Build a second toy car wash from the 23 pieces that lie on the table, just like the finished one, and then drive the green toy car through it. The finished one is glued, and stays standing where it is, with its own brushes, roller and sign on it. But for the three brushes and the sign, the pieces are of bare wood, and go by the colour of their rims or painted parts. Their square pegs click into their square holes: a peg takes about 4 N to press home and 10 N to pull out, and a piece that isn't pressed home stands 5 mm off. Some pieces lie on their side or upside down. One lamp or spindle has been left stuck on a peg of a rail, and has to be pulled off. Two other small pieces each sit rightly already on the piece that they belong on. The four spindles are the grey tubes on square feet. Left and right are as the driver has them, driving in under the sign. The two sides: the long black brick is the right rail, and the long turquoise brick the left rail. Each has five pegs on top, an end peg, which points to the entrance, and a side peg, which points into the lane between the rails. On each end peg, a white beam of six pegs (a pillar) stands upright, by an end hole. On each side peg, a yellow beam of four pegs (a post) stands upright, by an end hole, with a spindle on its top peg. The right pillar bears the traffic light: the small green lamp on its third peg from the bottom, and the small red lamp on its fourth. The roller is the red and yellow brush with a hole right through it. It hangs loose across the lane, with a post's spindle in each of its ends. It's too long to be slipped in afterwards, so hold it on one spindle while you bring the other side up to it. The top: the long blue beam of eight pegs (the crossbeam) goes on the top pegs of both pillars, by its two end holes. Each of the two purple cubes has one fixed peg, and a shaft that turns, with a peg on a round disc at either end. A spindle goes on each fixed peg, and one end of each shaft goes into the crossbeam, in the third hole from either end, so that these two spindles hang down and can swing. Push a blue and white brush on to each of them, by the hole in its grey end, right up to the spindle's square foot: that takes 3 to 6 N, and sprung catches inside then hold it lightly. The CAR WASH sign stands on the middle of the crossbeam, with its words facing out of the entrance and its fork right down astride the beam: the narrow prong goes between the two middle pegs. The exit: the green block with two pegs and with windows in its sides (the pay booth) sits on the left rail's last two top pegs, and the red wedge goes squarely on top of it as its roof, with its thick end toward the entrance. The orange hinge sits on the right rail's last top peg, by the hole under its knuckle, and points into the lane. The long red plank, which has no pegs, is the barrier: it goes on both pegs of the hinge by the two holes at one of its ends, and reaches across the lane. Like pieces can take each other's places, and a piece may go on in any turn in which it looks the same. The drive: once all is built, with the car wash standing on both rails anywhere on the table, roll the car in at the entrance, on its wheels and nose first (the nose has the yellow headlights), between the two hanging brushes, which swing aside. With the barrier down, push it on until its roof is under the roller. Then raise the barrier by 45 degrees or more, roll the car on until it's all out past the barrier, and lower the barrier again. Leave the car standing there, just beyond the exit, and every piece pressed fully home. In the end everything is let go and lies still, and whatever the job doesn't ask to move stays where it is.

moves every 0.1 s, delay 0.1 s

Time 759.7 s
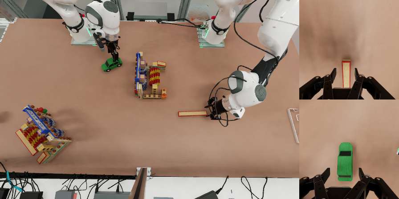C571 R433713400478597488451500587082e383565462 L592726307474597500504501400057e630591399

L495515499
L495514499
L496512498
L496511497
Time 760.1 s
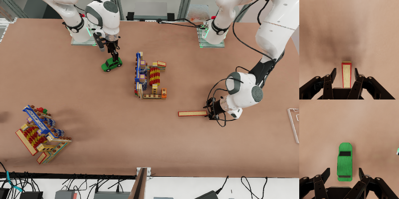C571 R433713400478597488451500587082e383565462 L591730307474597500504501400057e630593397

L497509497
L497509497
L497510498
L497508498
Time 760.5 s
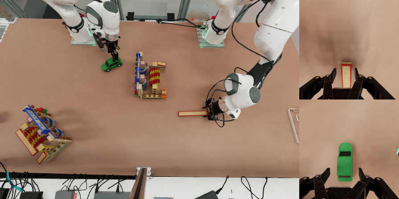C571 R432713400478597488452500587082e383565462 L590733307474597500504501400057e630594396

L498506498
L499503498
L499502498
L499501498
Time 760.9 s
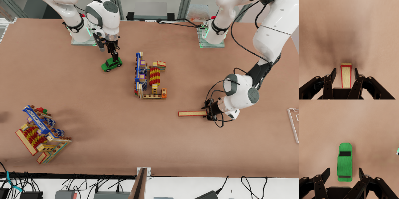C571 R432713400478597488451500587082e383565462 L590734307474597500504501400057e629595396

L499501498
hold
hold
hold
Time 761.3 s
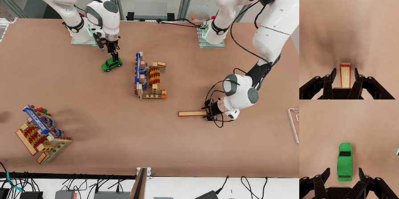C571 R432713400478597488451500587082e383565462 L590734306474597500504501400057e629595396

hold
hold
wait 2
L500500501500500500460
L500500501500500500460
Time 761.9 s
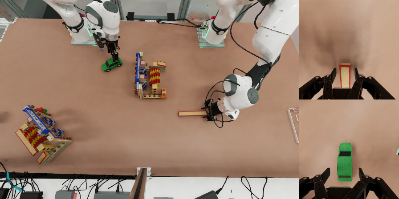C571 R432713400478597488451500587082e383565462 L590734306474597500504501400056e629596395

L500500501500500500460
L500500501500500500460
L500500501500500500469
L500500501500500500469
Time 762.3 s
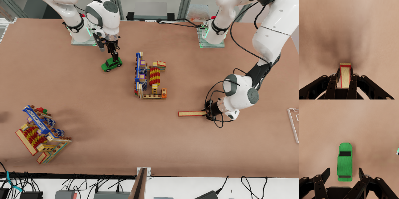C571 R433713400478597488451500587082e383565462 L590734306474597500504501400031e629595396

L500500501500500500469
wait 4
L500484501
L500467501
L500445501
L500426503
L500414507
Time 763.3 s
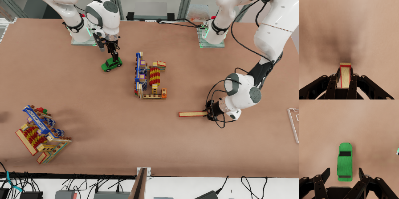C571 R433713400478597488451500587082e383565462 L590726304475597498504499400031e629591399

L499410510
L496417513501504501490
L492426515501509501490
L483442519501516500490
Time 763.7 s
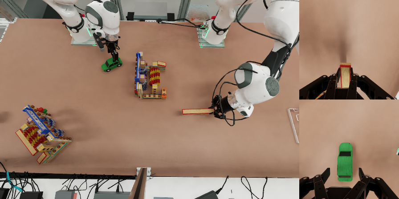C571 R433713400478597488451500587082e383565462 L590702304477597498501498400031e627582408

L477455520501522500490
L470469521501526499490
L466478521501528498490
L462486522501529498490
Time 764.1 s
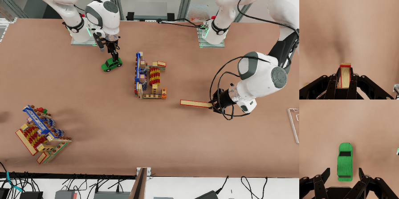C571 R433713400478597488451500587082e383565462 L582691309479598502481498402031e625578414

L460490522501530498490
L460492522501530499490
L461493521501530499490
L461494520502530499490
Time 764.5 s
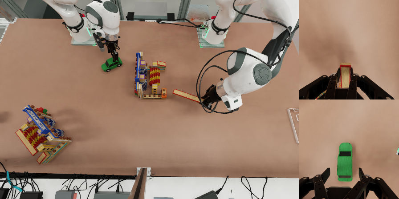C571 R433713400478597488451500587082e383565462 L570690315483598506455498411031e621577414

L461495519502530499490
L460496518503530500490
L459497517503530500490
L459498517504529501490
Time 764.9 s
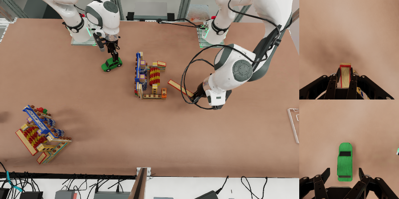C571 R433713400478597488451500587082e383565462 L558689321488599510433500426031e618578413

L459498517504529501490
L459497517504530501490
L459497517505530501490
L459496517505530502490
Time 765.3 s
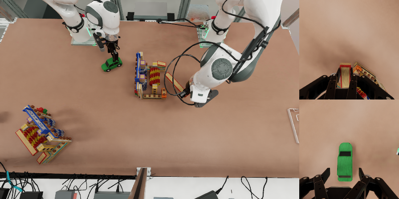C571 R433713400478597488451500587082e383565462 L546690327492599515415501447031e614581411

L459496517506530502490
L459496516506530503490
L459497516506529503490
L460503515506529503490
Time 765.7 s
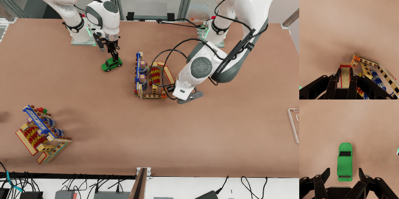C571 R433713400478597488451500587082e383565462 L534690332496598519404502472031e609585407

L462509515507530503490
L471523511507524503490
L480532507506518503490
L488535503505512503490
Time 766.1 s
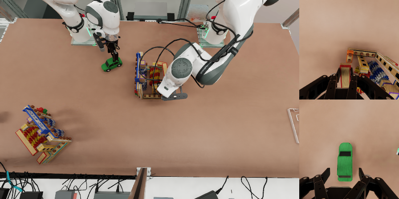C571 R433713400478597488451500587082e383565462 L525696337501597523400502494031e604591403

L494531500504508502490
L495524498503506503490
L496517497502505503490
L496512497501504502490
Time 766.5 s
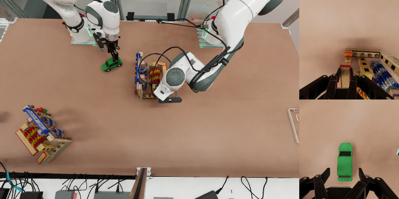C571 R433713400478597488451500587082e383565462 L524706337501597526400502498031e603596399

L496508497500504502490
L496506497500504502490
L496505498501504502490
L497506498501504502490
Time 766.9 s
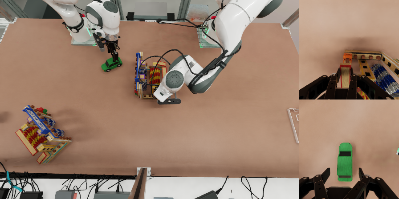C571 R433713400478597488451500587082e383565462 L524709337501597526400502498031e602598398

L497507498501504502490
L497508498501504502490
L497505498501504502490
L496502498501504502490
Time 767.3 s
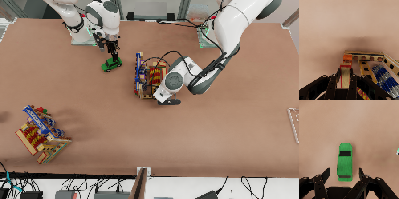C571 R433713400478597488451500587082e383565462 L524712337501597526400502498031e602599397

L496499498500504502490
L496497498500504502490
L497497498500503502490
L498497498501503502490
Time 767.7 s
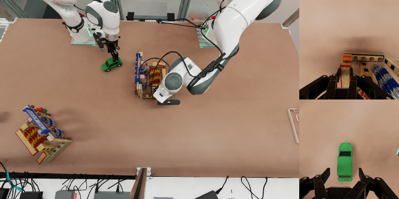C571 R433713400478597488451500587082e383565462 L524713337501597526400502499031e602599397

L498497498501503502490
L498497499
L498498501
L499499502
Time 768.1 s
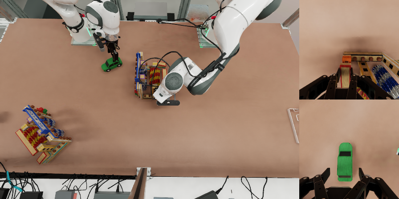C571 R433713400478597488451500587082e383565462 L524712336501597525400500502031e602599397

L499500503
L499500503
L499500503
L499499503
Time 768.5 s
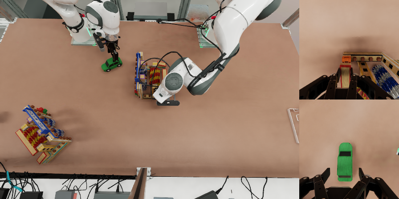C571 R433713400478597488451500587082e383565462 L524712336501597525400500502031e602600397

L499498503
L499498502
L500499501
hold
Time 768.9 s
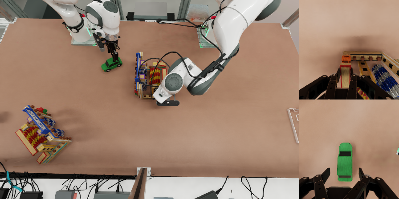C571 R433713400478597488451500587082e383565462 L523712337500596526400500501031e602600397

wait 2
L501501498
L500503496
L500504495
L499505495499500500490
L499504496
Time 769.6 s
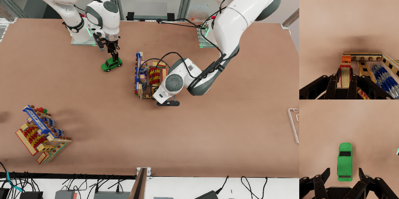C571 R433713400478597488451500587082e383565462 L524712336500596527400500501031e602600397

L499504498
L499503498
L499502498
L499503498
L499503498
L499503498
L499503498
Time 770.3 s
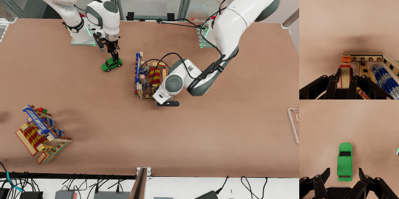C571 R433713400478597488451500587082e383565462 L524713336500596527400500501031e601601396

L499503498
L500502498
L500502499
L501502499
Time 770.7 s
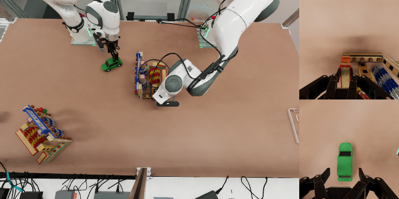C571 R433713400478597488451500587082e383565462 L523714336500597526400499501031e601601396

L501502500
L502501500
L502501501
L502501501
L502501501
L502502501
L502502502
L502502502
L502502501
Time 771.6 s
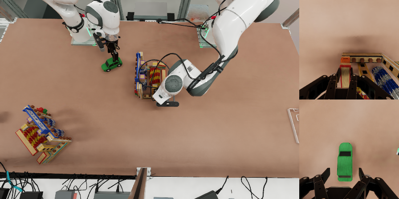C571 R433713400478597488451500587082e383565462 L523714336500597526400499501031e601601396

L502501501
hold
hold
L501500501
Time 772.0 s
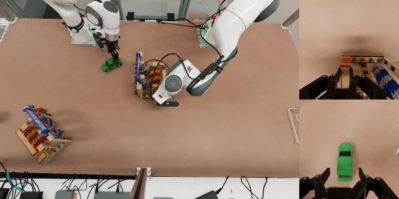C571 R433713400478597488451500587082e383565462 L523715336500597526400500502031e601601396

hold
hold
hold
L501500501
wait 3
L501500501
L501501501
L501501501
L501502501
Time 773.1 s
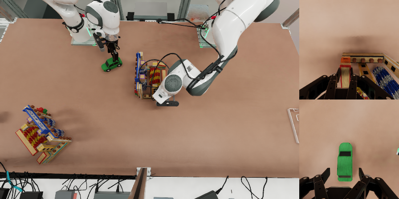C571 R433713400478597488451500587082e383565462 L523715336500597526400500501031e601601396

L501503501
L500503500
L500503499
L499503499
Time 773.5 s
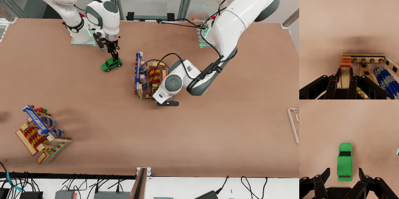C571 R433713400478597488451500587082e383565462 L524716337500597525400500501031e601601396

L499502499
L499502499
L499502499
L499502499
L499502499
L499502499
L499502499
L499502499
L499502499
L499502499
L499501499
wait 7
L500505500
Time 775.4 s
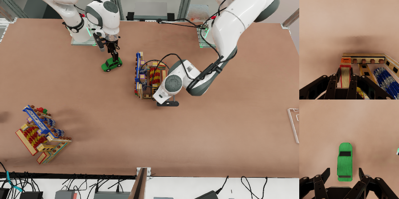C571 R433713400478597488451500587082e383565462 L524717337500597525400500501031e601601396

L501510500
L502515501
L503519502501500499490
L503523503
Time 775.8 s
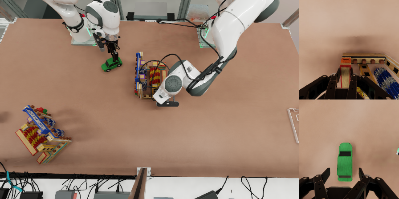C571 R433713400478597488451500587082e383565462 L524717337500597526400500501031e601602396

L504526503
L504523503
L504523503
L504523503
L504523503
L504523503
L504523503
L504523503
L504523503
L503517503
L502511502
L501505501500500500490
L500499500
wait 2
L500499500499500500526
